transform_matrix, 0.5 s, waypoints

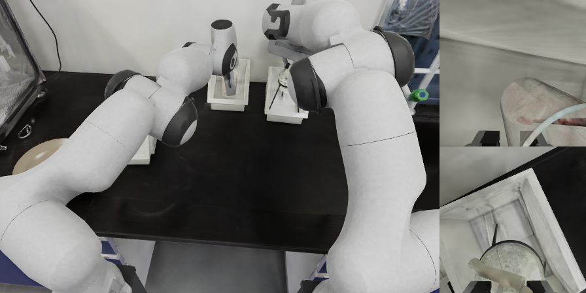R 754 -219 188, 1 -1 -100, -48 -88 0, 26. L 783 7 79, 21 -11 -97, 97 16 19, 14. Camera -212 -21 811, 66 4 -75, 7 -100 1
right matrix: 0.879 -0.476 0.013 0.754 -0.476 -0.879 -0.008 -0.219 0.016 0.001 -1.000 0.188; gripper: 0.026
left matrix: -0.133 0.969 0.207 0.783 0.981 0.159 -0.113 0.007 -0.142 0.188 -0.972 0.079; gripper: 0.014

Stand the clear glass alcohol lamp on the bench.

right matrix: 0.879 -0.476 0.014 0.754 -0.476 -0.879 -0.009 -0.219 0.016 0.001 -1.000 0.188; gripper: 0.010
left matrix: -0.139 0.972 0.189 0.782 0.976 0.167 -0.139 0.008 -0.167 0.165 -0.972 0.083; gripper: 0.000
